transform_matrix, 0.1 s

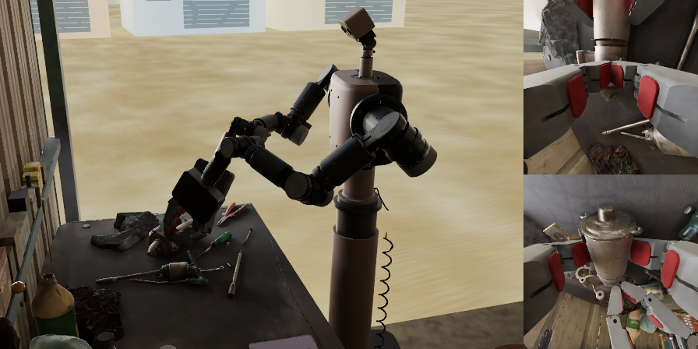R 591 0 24, 45 32 -84, -75 64 -16, 36. L 624 78 60, 46 -35 -82, -66 49 -57, 11. Base. Camera 462 1689 856, -8 -94 -34, -100 8 0
right matrix: -0.488 -0.749 0.448 0.591 -0.698 0.643 0.315 0.000 -0.524 -0.159 -0.837 0.024; gripper: 0.036
left matrix: -0.597 -0.659 0.457 0.624 -0.802 0.486 -0.346 0.078 0.006 -0.573 -0.819 0.060; gripper: 0.011
base: 0.000 0.000 0.000

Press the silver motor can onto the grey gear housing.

right matrix: -0.487 -0.750 0.448 0.591 -0.698 0.643 0.316 0.000 -0.525 -0.159 -0.836 0.024; gripper: 0.002
left matrix: -0.597 -0.659 0.457 0.626 -0.802 0.486 -0.346 0.077 0.006 -0.573 -0.819 0.058
